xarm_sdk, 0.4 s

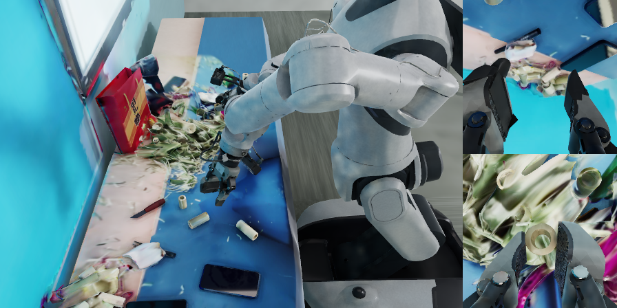R 431 -243 129, 75 -19 -64, -23 -97 2, 23. L 433 231 167, 34 24 -91, -57 82 0, 41. Camera 388 916 942, 0 -74 -67, -100 1 -1
right.set_servo_cartesian([430.6, -243.3, 128.9, 178.1, -50.4, -11.7])
right.set_gripper_position(164)
left.set_servo_cartesian([433.2, 230.6, 166.7, 179.8, 24.7, -145.6])
left.set_gripper_position(285)

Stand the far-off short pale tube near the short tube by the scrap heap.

right.set_servo_cartesian([422.2, -175.5, 125.5, 179.8, -50.4, -11.9])
right.set_gripper_position(89)
left.set_servo_cartesian([432.9, 230.7, 166.4, 179.7, 24.7, -145.8])
left.set_gripper_position(295)
